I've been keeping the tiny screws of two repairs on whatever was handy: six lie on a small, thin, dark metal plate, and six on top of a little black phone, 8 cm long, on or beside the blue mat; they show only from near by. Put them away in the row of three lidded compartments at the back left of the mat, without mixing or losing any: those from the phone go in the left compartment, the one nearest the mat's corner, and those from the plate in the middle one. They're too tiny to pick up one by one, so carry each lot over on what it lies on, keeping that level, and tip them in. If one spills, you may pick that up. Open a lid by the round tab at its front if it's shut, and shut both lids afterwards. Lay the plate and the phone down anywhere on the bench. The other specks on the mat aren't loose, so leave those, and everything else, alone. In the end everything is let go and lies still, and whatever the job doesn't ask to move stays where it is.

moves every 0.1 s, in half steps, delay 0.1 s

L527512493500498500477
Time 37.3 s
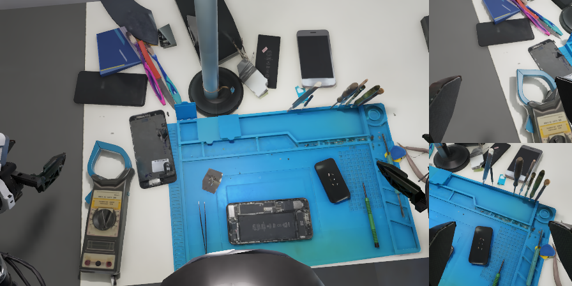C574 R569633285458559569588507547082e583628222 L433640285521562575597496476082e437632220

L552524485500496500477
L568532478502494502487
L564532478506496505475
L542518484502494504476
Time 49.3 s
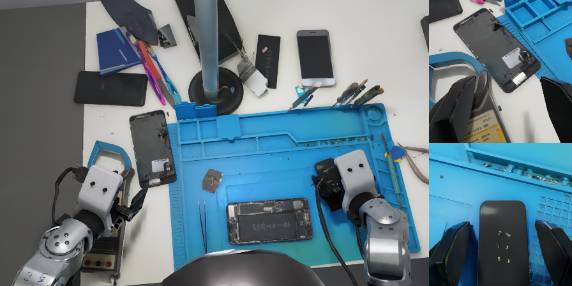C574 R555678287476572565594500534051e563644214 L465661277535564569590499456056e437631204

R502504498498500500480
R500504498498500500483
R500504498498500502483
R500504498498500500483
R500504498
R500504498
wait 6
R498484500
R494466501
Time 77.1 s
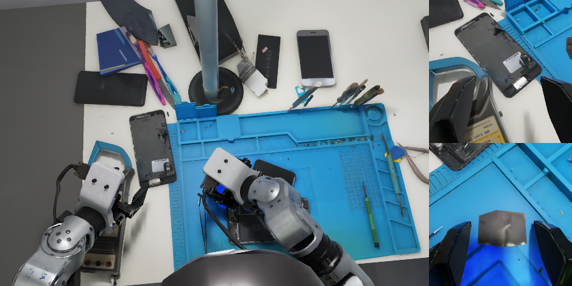C574 R499674284443574536555501584055e551645235 L467660282534562571590501456056e438633208

R526456497498508502500 L543524536492502499500
R551464497498514502500 L544522542492502501500
R550468503502514502500 L541516538494502499500
R558474504502516502500 L535522534494500501500
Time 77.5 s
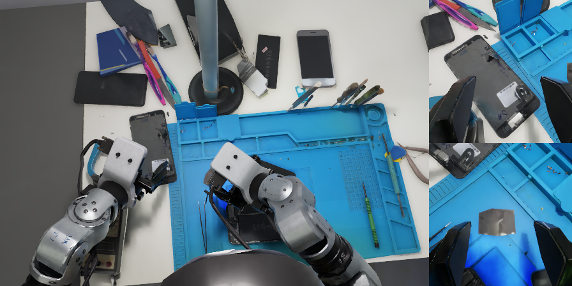C574 R505667283445574539559502581055e553644236 L475661291535562570589500455056e441637220

R570480503502520502500 L537520538
R578480504502522502500 L540514546
R578476504504522502500 L536516546
R580476506504522502500 L538516548
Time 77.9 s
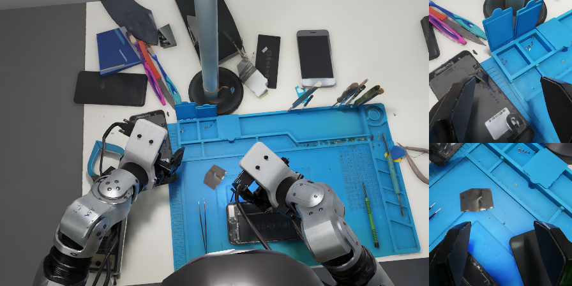C574 R515665283448573544567502575055e558643233 L481663297536563569589499455056e445639228

R578478504504522502500 L538512548
R580476506504522502500 L522512544
R582476504504522502500 L506512545
R580478504504522502500 L498510542
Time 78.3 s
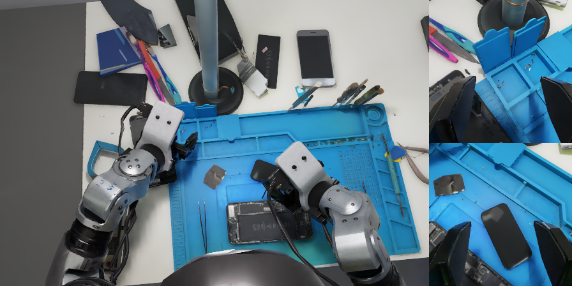C574 R528662283454572552576502565055e564642228 L486666305535565568589499455056e450639236

R578478502504522504500 L500508544
R580476502504522504500 L502506544
R578478504504520502500 L502504542
R550484503502512500500 L513504531
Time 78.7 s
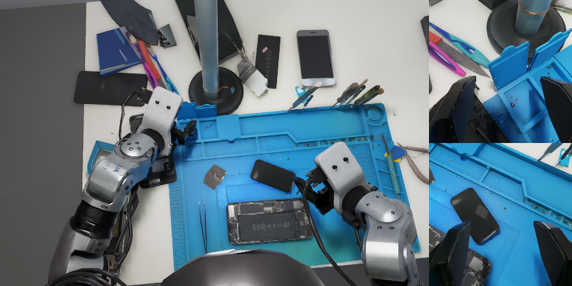C574 R542659284460570559584502554055e568641223 L485668312534565568590499456056e452637241

R524492502 L524502522
R508498499e492504501 L533496511
R504500498e490506499 L532490505
R510500501 L524482476
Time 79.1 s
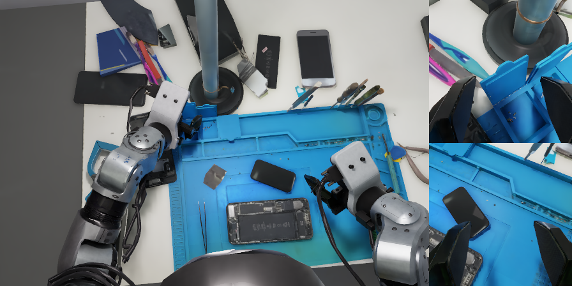C574 R545657284461569560585503552055e569641222 L488670314535565567590498456056e455637243

R508502501 L523474450
L520484434
L520496434
L519516448504504498500
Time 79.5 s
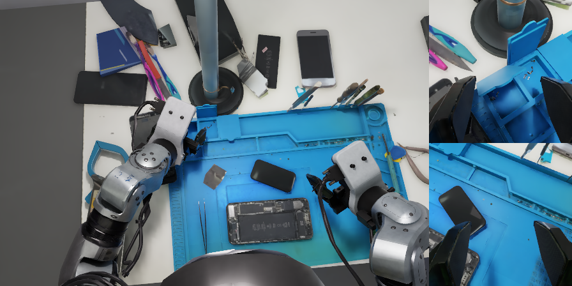C574 R546657284462570561586502551055e568641222 L490670305533566568590500456056e454641237

L516530459
L512530479
L509524491504504500500
L508510499
